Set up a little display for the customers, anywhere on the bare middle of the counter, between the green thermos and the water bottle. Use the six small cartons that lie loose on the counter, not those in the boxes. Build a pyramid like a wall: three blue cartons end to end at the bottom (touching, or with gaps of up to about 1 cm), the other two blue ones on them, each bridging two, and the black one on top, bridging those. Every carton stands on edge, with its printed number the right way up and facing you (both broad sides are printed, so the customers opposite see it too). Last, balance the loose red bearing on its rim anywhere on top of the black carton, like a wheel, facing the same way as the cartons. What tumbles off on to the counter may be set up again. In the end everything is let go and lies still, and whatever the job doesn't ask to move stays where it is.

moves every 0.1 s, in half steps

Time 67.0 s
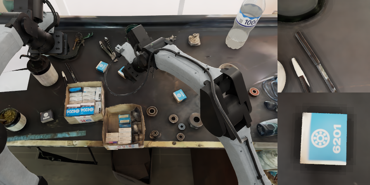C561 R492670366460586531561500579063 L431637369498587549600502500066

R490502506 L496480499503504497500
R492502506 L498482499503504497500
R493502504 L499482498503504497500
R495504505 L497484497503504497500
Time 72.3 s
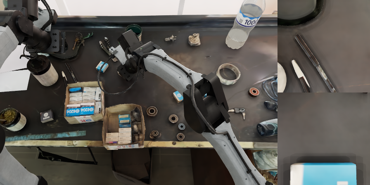C561 R485680372460586533565501576034 L431635369501586551600501498066

R490464514509500507506
R483430522515500513500
R479396530520500516500
R480382511515504514500
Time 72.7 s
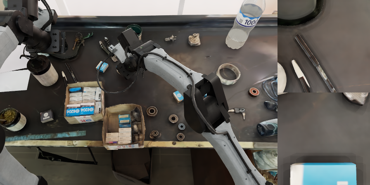C561 R484678374459584534565500576034 L431635369501586551600501498066

R484378491507506510500
R497406474496518505500
R496414476496530507500
R502422480496540505500
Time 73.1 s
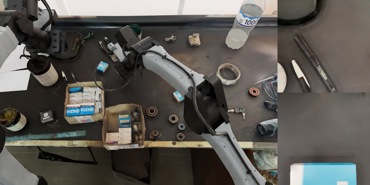C561 R484674370462587532570504572034 L431635369501586551600501498066

R509424484496546505500
R514426487499550504500
R513424489503552505500
R515424490503552505500
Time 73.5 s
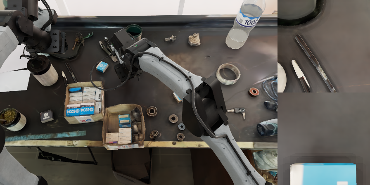C561 R487674365474591532586506551034 L431635369501586551600501498066

R519432484501554502500
R522444481502554501500
R521446483504554499500
R522446479506554500500
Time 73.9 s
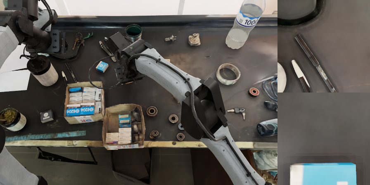C561 R490674362485593532595505531034 L431635369501586551600501498066

R525448478509556498500
R529450477511556497500
R532454476511556497500
R534456474514556496500
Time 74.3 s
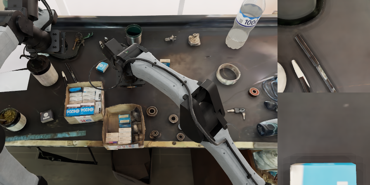C561 R494675357499594534600500502034 L431635369501586551600501498066

R534458474516556494500
R539462471517556492500
R544468469519554491500
R548472476521554491500
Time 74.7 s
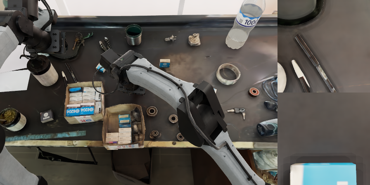C561 R500678350515593534597493476034 L431635369501586551600501498067

R546472486525550492500
R534466497524538496500
R528468506523534498500
R524472511525532501500
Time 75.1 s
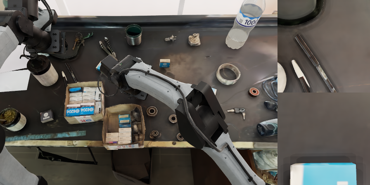C561 R504679349524590536590493457034 L431635369501586551600501498067

R515480513522524502500
R509484513520514502500
R503484511516508502500
R504488509514506502500
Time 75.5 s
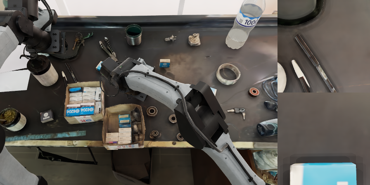C561 R504680351526587541587498450034 L431635369501586551600501498067

R503488505510504501500
R503492505506502500500
R501498504506500502500
R500498506506500502500
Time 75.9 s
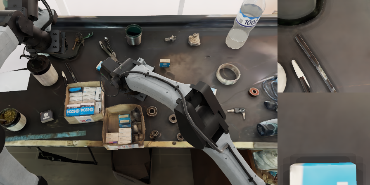C561 R504680352525587543586500449034 L431635369501586551600501498067

hold
R504500499
R504500499
R504500499
R504500499
R504500499
R504500499
R504500499
R504500499502500499526
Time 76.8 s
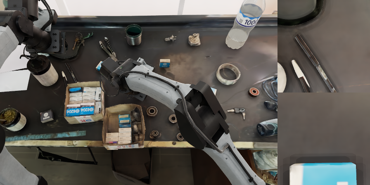C561 R504680352525587543586501449034 L431635369501586551600501498067

R504500499502500499526
R507498498502500499513
R505496497
R505498495
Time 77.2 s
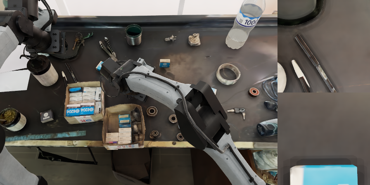C561 R504680352525586545586502449059 L431635369501586551600501498067

R505496497
R503498497
R502496499
R494482507503500503500
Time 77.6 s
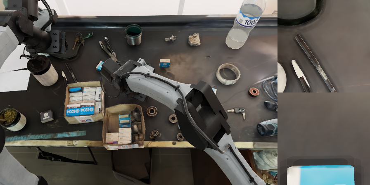C561 R504680352525586545586502449059 L431635369501586551600501498067

R486466515506500508500
R478444519509500511500
R472422525513500514500
R470408527515500514500 L530510498495504496500
R475408524515500514500 L559520498492506492500
